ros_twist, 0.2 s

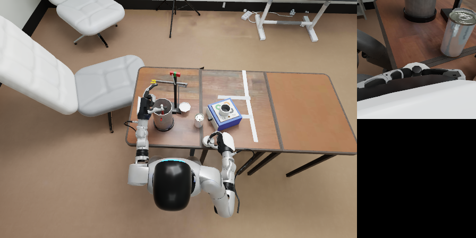R 271 -182 41, 34 80 -50, 93 -38 3, 14, tips -19 122 166, -20 146 170, -20 111 95, -39 113 88, -57 125 83. L 390 87 278, 22 -87 43, 82 41 41, 104, tips 4 71 174, 4 198 174, 13 112 98, 34 115 95, 53 125 92. Camera -173 -20 1067, 49 1 -87, 4 -100 0

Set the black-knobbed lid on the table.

right_twist: {linear: {x: -0.002, y: 0.001, z: -0.020}, angular: {x: 0.00, y: 0.00, z: 0.00}}
right_gripper: {position: 0.000}
right_thumb: {thumb_x: 0.000, thumb_y: 0.000, thumb_z: 0.000}
right_index: {index_x: 0.000, index_y: 0.000, index_z: 0.000}
right_middle: {middle_x: 0.000, middle_y: 0.000, middle_z: 0.000}
right_ring: {ring_x: 0.000, ring_y: 0.000, ring_z: 0.000}
right_little: {little_x: 0.000, little_y: 0.000, little_z: 0.000}
left_twist: {linear: {x: 0.000, y: 0.000, z: 0.000}, angular: {x: 0.00, y: 0.00, z: 0.00}}
left_gripper: {position: 0.104}
left_thumb: {thumb_x: 0.000, thumb_y: 0.000, thumb_z: 0.000}
left_index: {index_x: 0.000, index_y: 0.000, index_z: 0.000}
left_middle: {middle_x: 0.000, middle_y: 0.000, middle_z: 0.000}
left_ring: {ring_x: 0.000, ring_y: 0.000, ring_z: 0.000}
left_little: {little_x: 0.000, little_y: 0.000, little_z: 0.000}
